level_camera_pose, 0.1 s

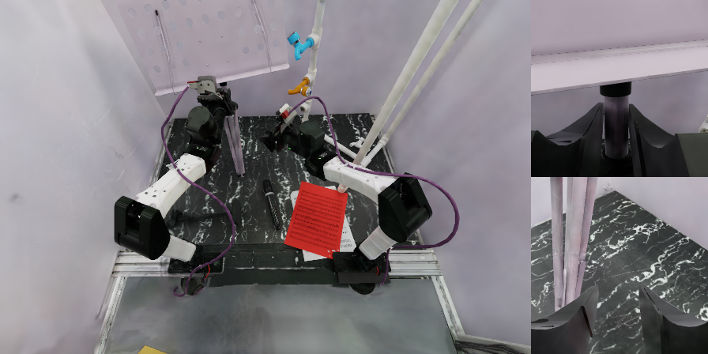R -15 578 519, -79 4 61, 62 3 79, 36. L -145 447 592, 8 -27 96, 99 -12 -12, 19. Camera 853, -2 86 51, 100 2 0
R496644380421504561562503579036 L464612398508473596599488488019

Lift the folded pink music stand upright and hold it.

R491646385423502564564501577037 L466603398517456588597491476000
